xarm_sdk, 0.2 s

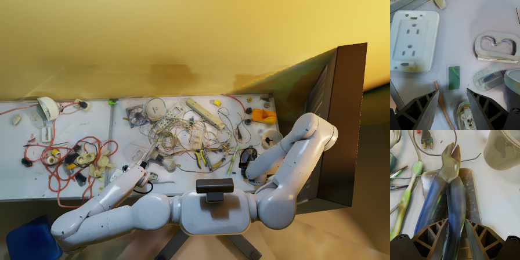R 217 -237 76, 32 -14 -94, -15 -98 10, 20. L 179 361 68, 13 22 -97, 87 -50 0, 35. Camera 7 51 1341, 31 0 -95, -3 -100 -2
right.set_servo_cartesian([216.9, -236.7, 75.6, 174.1, -19.4, -6.5])
right.set_gripper_position(210)
left.set_servo_cartesian([179.4, 360.5, 68.4, -180.0, -14.8, 59.9])
left.set_gripper_position(363)

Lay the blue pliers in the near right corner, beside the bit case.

right.set_servo_cartesian([206.4, -239.0, 74.8, 174.0, -18.9, -6.9])
right.set_gripper_position(0)
left.set_servo_cartesian([179.4, 360.6, 68.4, -180.0, -14.9, 59.9])
left.set_gripper_position(375)
